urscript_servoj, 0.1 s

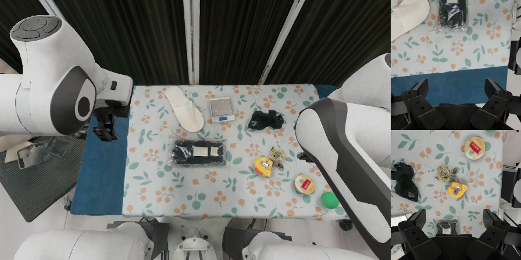R joints -2 -41 -4 -157 0 116 41, 321 -275 287, 0 4 -100, -100 1 0, 85. L joints 1 -41 0 -153 -1 113 46, 335 253 317, 2 -2 -100, -100 -1 -2, 85. Camera 86 17 859, 40 2 -91, 6 -100 0
servoj([-0.0378, -0.7220, -0.0661, -2.7473, 0.0013, 2.0227, 0.7095]) # right
rq_move(0) # right
servoj([0.0107, -0.7159, 0.0060, -2.6695, -0.0139, 1.9727, 0.8010]) # left
rq_move(0) # left

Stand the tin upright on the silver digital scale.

servoj([-0.1125, -0.6676, -0.2637, -2.8973, -0.0061, 2.2065, 0.5145]) # right
